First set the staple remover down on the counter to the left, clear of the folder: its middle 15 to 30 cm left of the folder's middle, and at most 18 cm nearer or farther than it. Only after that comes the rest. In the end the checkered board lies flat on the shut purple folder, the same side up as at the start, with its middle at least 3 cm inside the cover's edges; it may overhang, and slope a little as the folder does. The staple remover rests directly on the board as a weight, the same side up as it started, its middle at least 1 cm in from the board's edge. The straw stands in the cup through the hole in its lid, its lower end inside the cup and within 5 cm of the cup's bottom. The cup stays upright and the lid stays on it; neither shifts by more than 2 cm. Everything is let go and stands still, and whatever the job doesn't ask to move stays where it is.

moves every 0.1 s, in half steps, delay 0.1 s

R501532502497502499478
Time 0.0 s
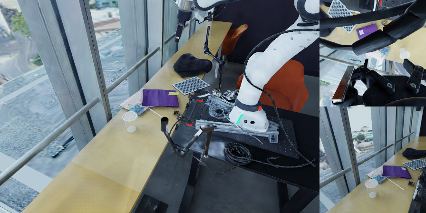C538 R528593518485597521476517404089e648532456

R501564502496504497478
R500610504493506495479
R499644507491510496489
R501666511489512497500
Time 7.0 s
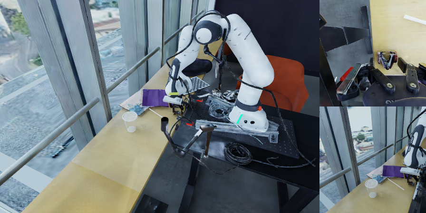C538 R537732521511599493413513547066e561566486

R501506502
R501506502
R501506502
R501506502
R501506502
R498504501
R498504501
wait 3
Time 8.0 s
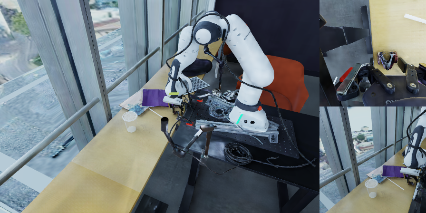C538 R537733521511599493413513547066e560567487

hold
R498500497502502499460
R497500495502500499460
R497500495500500500460
R498500497500500500460
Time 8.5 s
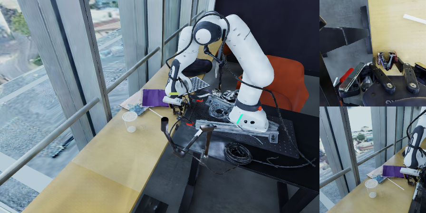C538 R537733521511599493413513548051e560567487

R499500498502500499460
R504500495500500500463
R506500494499498498472
R506500494499498498473
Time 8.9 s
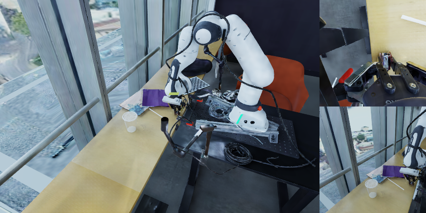C538 R536733521510599494413512548028e560567486

R503470496499498498473
R501438497
R469414478501496502490
R445394455502494503490
R417410421502492503490
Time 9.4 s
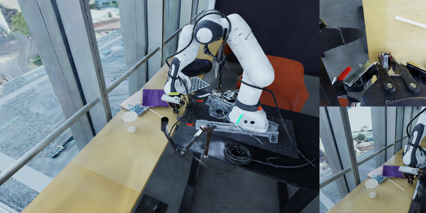C538 R530727522508600496413509548028e561564483

R401434397501490506490
R397460390503490505490
R393480395503490505490
R405500416505490504490
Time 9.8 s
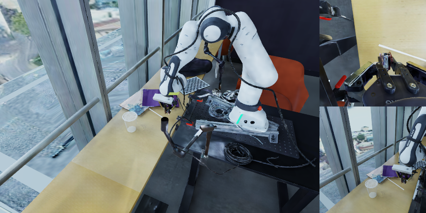C538 R515720508502600498411503545028e562560474

R417518434504492503490
R451548466502494499490
R475568489
R491568505
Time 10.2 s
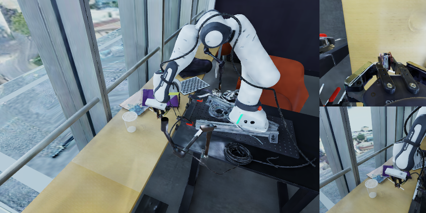C538 R502723496500600499409500542028e559564468

R496560509
R495546507
R493536504
R492520502
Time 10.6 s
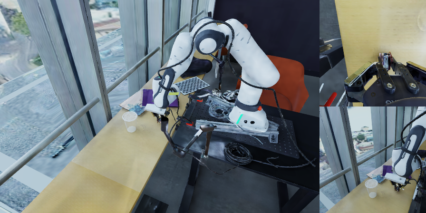C538 R503731497501600500409501542028e555571468

R494510501
R496502500
R496498500
R497498499
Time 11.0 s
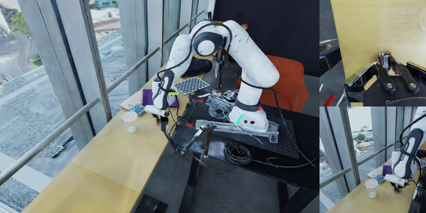C538 R502733498501600500409501542028e554573469

hold
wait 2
R500498500500498500537
R500498500500498500537
R500498500500498500537
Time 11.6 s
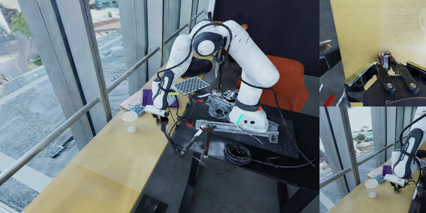C538 R502733498501600500409501542036e554573469

R500498500500498500529
R500498500500498500520
R500498500500498500512
hold
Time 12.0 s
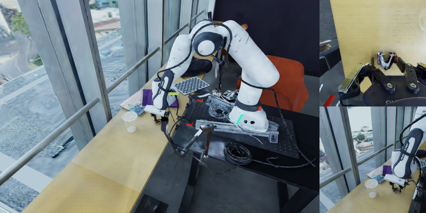C538 R502733498501600500409501542065e554573469

hold
hold
hold
hold
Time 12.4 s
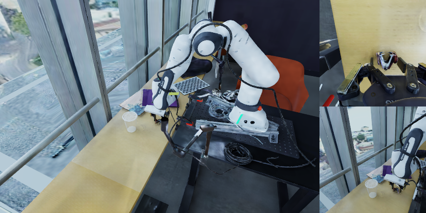C538 R502733498501600500409501541065e554572469

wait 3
R500462500
R500426500
R504374500
R516332496
R549312498497492495500
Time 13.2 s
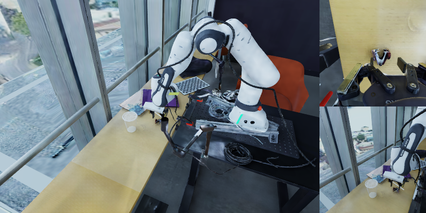C538 R498722500498600501409498540065e559565467

R582306502497486495500
R621320512496480493500
R649336520496474493500
R661346522494468494500
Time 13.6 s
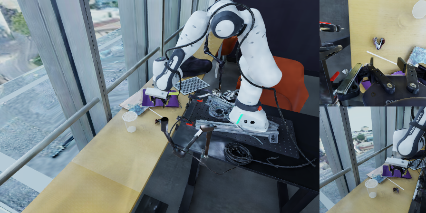C538 R506696505498600503405498531065e576547467

R665352520494466494500
R662354515493464495500
R655354512492464498500
R650352510491466500500
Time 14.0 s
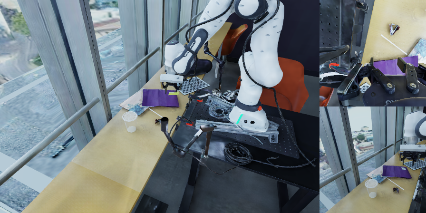C538 R524679512502600504401501515065e599534472

R647352512490468503500
R646354519491470505500
R649358524494470506500
R655368530497476506500
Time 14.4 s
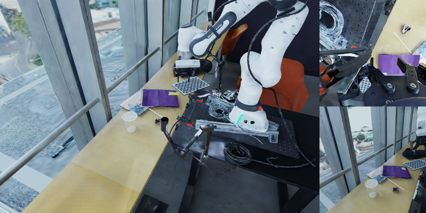C538 R543659517503600501400503498065e635531479

R658376533498482505500
R664390534500490504500
R669400536504498503500
R675418538504508503500
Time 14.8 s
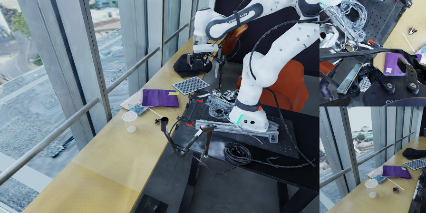C538 R565641524501600498401501489065e666540473

R678430540505516502500
R684446542505526502500
R686456542507534501500
R688468541506540499500
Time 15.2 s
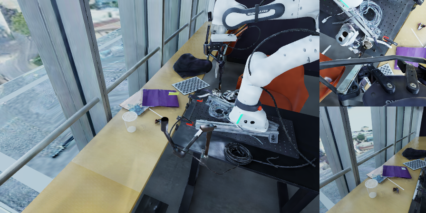C538 R593629532500600498400500499065e683554456

R688476541505546497500
R689482543503548498500
R690480545503550496500e501544415
R688478546501550497500
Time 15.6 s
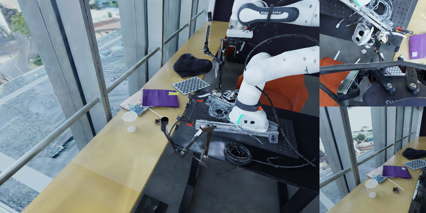C538 R620626538499600500402499522065e686562439

R687476547501550497500
R665478541500544496500
R646480535497538495500
R600488522497526495500
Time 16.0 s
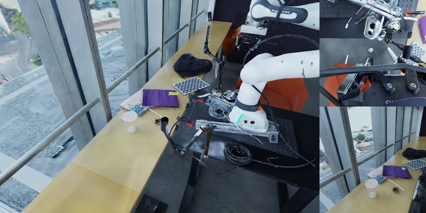C538 R643623544497600501410497543065e685565431

R565494514496516493500e489484504
R541498507497510490500e490482506
R532500505496506489500
R530500504496506489500
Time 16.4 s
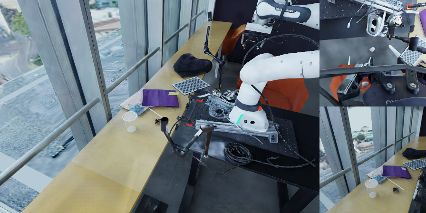C538 R647622545496600501412496547065e684565430

R530500504497506490500
R530498504497506490500
R530498504498506492500
R530496504498506492500
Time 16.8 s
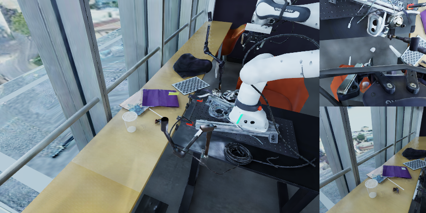C538 R647622545496600501412496547065e684564430

R530496504498506492500
R530498504498506492500
R530498504498506492500
R530498504498506492500
R530498504498506492500
R530496504497508490500e490486503
R531494503497510490500e484478504
R530488504497516490500e474468503
R532480505496522489500e460454502
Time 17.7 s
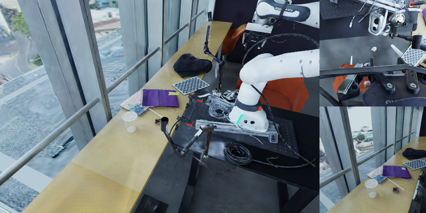C538 R650622546498600500413498549065e682562430

R533472507495530487500e443438504
R532464507492538486500e425422510
R529460511491546484500e405408519
R526458518490550483500e390396532
